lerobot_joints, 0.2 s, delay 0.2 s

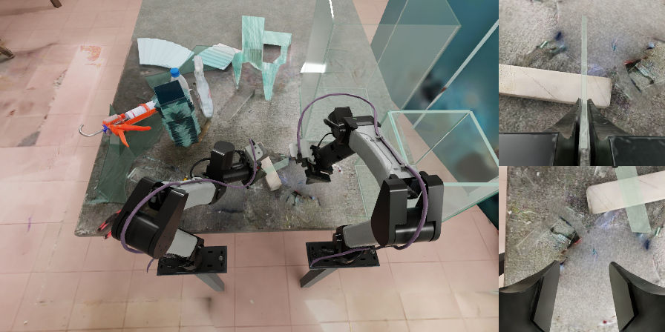R joints 3 79 57 -66 -40 -93, 225 -133 127, -1 65 -76, 99 10 7, 55. L joints -26 80 24 28 36 15, 259 -2 83, 37 -84 -39, -90 -42 5, 5. Camera -169 43 868, 50 0 -87, -4 -100 -2
{"right_j1.pos": 3.5, "right_j2.pos": 79.2, "right_j3.pos": 57.5, "right_j4.pos": -66.1, "right_j5.pos": -40.3, "right_j6.pos": -92.8, "right_grip.pos": 63, "left_j1.pos": -26.3, "left_j2.pos": 80.4, "left_j3.pos": 23.6, "left_j4.pos": 28.3, "left_j5.pos": 36.1, "left_j6.pos": 14.8, "left_grip.pos": 6}

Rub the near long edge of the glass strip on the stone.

{"right_j1.pos": 3.4, "right_j2.pos": 79.4, "right_j3.pos": 57.7, "right_j4.pos": -67.9, "right_j5.pos": -40.8, "right_j6.pos": -92.9, "right_grip.pos": 63, "left_j1.pos": -26.5, "left_j2.pos": 81.2, "left_j3.pos": 23.4, "left_j4.pos": 29.4, "left_j5.pos": 35.4, "left_j6.pos": 16.3, "left_grip.pos": 0}
